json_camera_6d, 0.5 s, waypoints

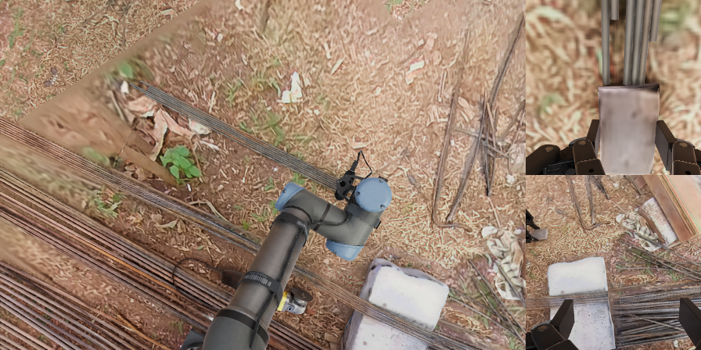R 449 489 497, 29 -40 87, 89 46 -8, 88. L 329 81 1008, 29 13 95, 45 -89 -2, 49. Camera 1059, -8 -2 -100
{"right": {"position": [0.449, 0.489, 0.497], "rotation": [0.365, -0.793, -0.488, 0.886, 0.457, -0.079], "gripper": 0.088}, "left": {"position": [0.329, 0.081, 1.008], "rotation": [-0.845, -0.430, 0.319, 0.448, -0.894, -0.017], "gripper": 0.049}}

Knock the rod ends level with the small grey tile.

{"right": {"position": [0.449, 0.489, 0.497], "rotation": [0.365, -0.793, -0.488, 0.886, 0.457, -0.079], "gripper": 0.088}, "left": {"position": [0.267, 0.050, 1.017], "rotation": [-0.845, -0.429, 0.318, 0.448, -0.894, -0.017], "gripper": 0.009}}
